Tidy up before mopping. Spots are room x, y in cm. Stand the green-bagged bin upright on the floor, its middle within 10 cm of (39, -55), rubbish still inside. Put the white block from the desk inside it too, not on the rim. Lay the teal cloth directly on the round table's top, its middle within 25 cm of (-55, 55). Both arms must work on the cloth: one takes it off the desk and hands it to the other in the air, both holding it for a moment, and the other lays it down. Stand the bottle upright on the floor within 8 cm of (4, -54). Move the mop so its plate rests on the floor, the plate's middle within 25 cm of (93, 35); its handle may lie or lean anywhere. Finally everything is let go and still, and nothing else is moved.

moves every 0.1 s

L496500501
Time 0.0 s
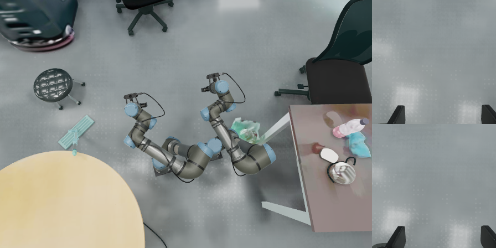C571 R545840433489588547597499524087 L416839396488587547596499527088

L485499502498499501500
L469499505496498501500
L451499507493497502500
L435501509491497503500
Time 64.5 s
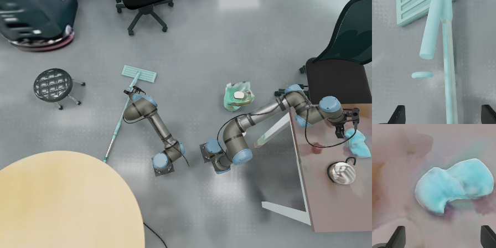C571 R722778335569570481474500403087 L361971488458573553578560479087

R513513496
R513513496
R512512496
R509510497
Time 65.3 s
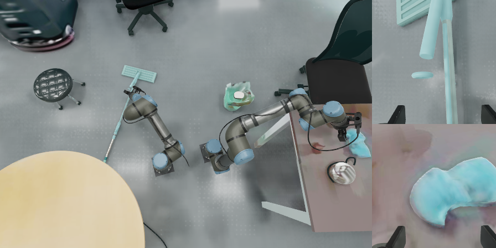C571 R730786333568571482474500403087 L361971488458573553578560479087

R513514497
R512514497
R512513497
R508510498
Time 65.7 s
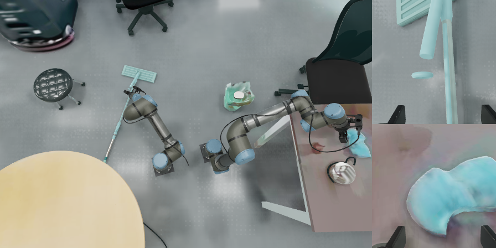C571 R734790332568571482474500403087 L361971488458573553578560479087

R504506499500499501460
R501503500500499501460
R501502499500500501460
R501501499500500500460
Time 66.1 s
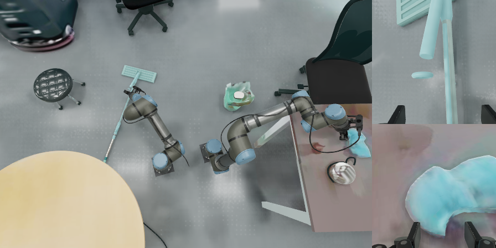C571 R734790332568571482475500403051 L361971488458573553578560479087

R501501499500500500460
R501501500500500500460
R500500500500500500464
R500500500500500500476
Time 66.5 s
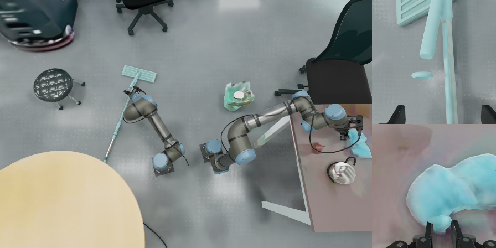C571 R734791332568571482475500403024 L361971488458573553578560479087

R500500501500500500476
R500500500500500500476
hold
hold
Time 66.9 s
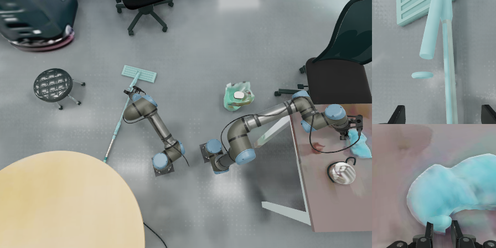C571 R734791332568571482475500403024 L361971488458573553578560479087

hold
hold
R497494500499500498490
R495489500499500497490
R493484501499500496490
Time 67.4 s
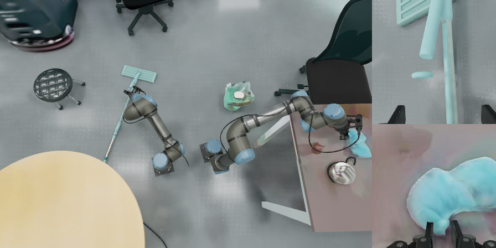C571 R734789332569570482475500403024 L361971488458573553578560479087

R493484501499500496490
R493483501499500496490
R492484500498500496490
R493484501499500496490
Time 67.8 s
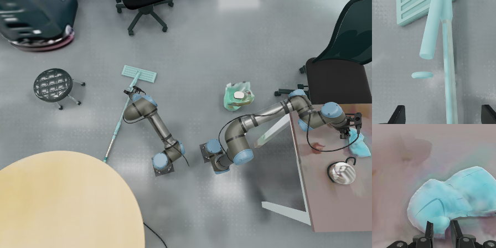C571 R732784332572567481475500403024 L361971488458573553578560479087

R492483501499500496490
R495490501
R497495500
hold
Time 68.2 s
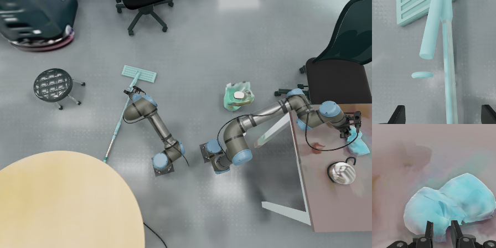C571 R730780332574564480474500403024 L361971488458573553578560479087

hold
hold
R492486520499494498490
R469455566498478495490
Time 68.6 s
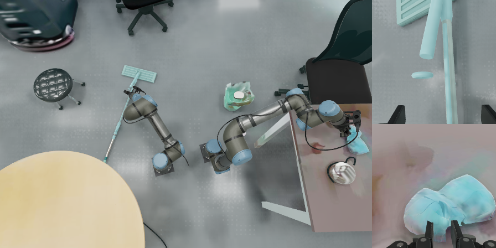C571 R728777336576563484479500402024 L361971488458573553578560479087

R434418616497460490490
R444436589498468492490
R427432586498466490490
R419435576498465489490
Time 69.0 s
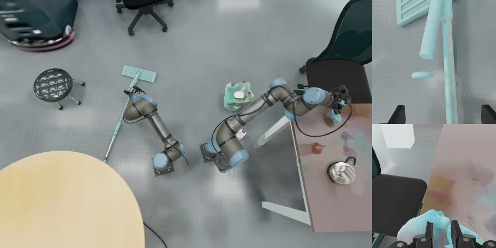C571 R704752370583553518523497403024 L361971488458573553578560479087

R429442565498470491490
R456468531499483494490
R485490510499495498490
R488493508500496498490
